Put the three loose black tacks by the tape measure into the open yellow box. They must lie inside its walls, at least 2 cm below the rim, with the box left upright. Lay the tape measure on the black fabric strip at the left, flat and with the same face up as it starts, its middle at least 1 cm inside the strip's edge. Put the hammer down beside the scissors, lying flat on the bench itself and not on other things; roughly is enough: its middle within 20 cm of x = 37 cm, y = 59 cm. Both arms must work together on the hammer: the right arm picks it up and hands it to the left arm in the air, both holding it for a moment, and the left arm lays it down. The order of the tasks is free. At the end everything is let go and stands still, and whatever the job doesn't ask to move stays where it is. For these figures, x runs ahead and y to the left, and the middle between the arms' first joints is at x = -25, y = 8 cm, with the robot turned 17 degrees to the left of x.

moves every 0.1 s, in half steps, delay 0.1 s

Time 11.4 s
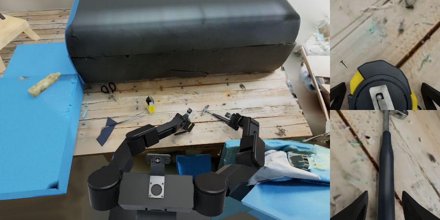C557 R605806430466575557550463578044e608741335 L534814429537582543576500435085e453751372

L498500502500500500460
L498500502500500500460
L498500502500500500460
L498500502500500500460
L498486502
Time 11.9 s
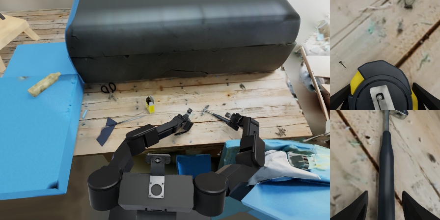C557 R605806430466575557550463578044e608741335 L534814429537582543576500435075e452750372

L498472500
L486444497
L478420493504500498490
L448434497504498496490
L435456491504498496490
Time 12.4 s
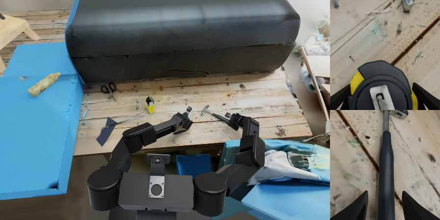C557 R605806430466575557550463578044e608741335 L531805427536583543577500437075e446749373

L433476483
L435486477502500498490
L435492473502498498490
L431496471500498498490
L453498480
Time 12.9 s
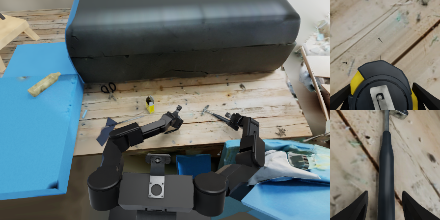C557 R605806430466575557550463578044e608741335 L512800424534582545580500440075e427750372

L451496484500498498490e449518478
L441494481502496498490e441520475
L435496471500496496490
L443502483
L445496489
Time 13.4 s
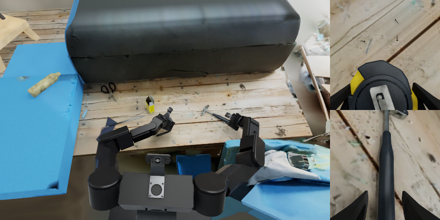C557 R605806430466575557550463578044e608741335 L497800422532583546582500443075e413752368

L439494483502498498490
L433494475502496496490
L441502483
L445500483
L441494481500498498490
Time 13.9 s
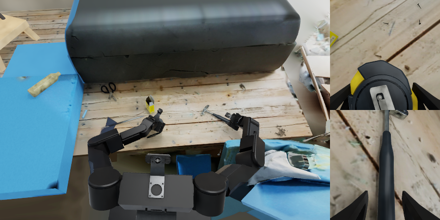C557 R605806430466575557550463578044e608741335 L484800420531582548584501445075e401752363

L431492477500496498490
L439502485e452508464
L445502485e456508462
L443498483502498496490
L431496479502496498490
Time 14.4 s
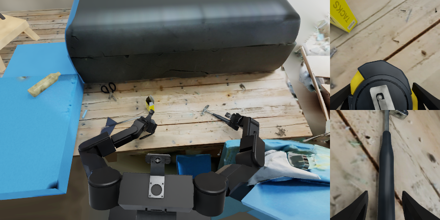C557 R605806430466575557550463578044e608741335 L472799417531582548585500447075e391752357

L433500487500494502490
L441500487500496500490
L443496483500496498490
L433498477
L437502485
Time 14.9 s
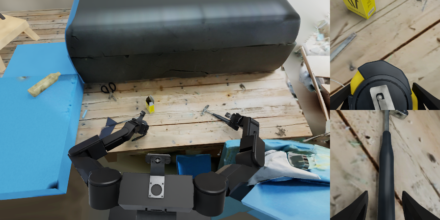C557 R605806430466575557550463578044e608741335 L456799414529582550587499450075e379749349

L437500489500494500490
L441498485500496498490
L429500479500496500490
L437502487500494502490
L439500489e468490459
